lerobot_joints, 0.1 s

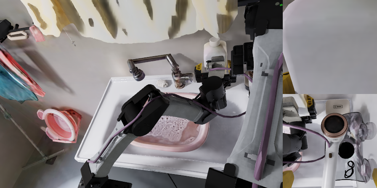R joints -13 76 98 -82 -6 -12, 277 -277 322, 51 -2 -86, 0 -100 2, 94. L joints -49 148 96 59 -54 7, 500 -148 128, 99 8 8, 8 -100 -1, 94. Camera -122 -194 715, 58 39 -71, 24 -92 -31
{"right_j1.pos": -13.4, "right_j2.pos": 76.3, "right_j3.pos": 98.4, "right_j4.pos": -82.1, "right_j5.pos": -5.7, "right_j6.pos": -11.8, "right_grip.pos": 100, "left_j1.pos": -49.4, "left_j2.pos": 147.9, "left_j3.pos": 95.9, "left_j4.pos": 59.5, "left_j5.pos": -53.9, "left_j6.pos": 6.6, "left_grip.pos": 100}

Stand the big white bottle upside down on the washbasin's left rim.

{"right_j1.pos": -13.4, "right_j2.pos": 76.3, "right_j3.pos": 98.4, "right_j4.pos": -82.1, "right_j5.pos": -5.7, "right_j6.pos": -11.8, "right_grip.pos": 100, "left_j1.pos": -48.6, "left_j2.pos": 150.0, "left_j3.pos": 97.9, "left_j4.pos": 61.9, "left_j5.pos": -51.4, "left_j6.pos": 9.4, "left_grip.pos": 100}
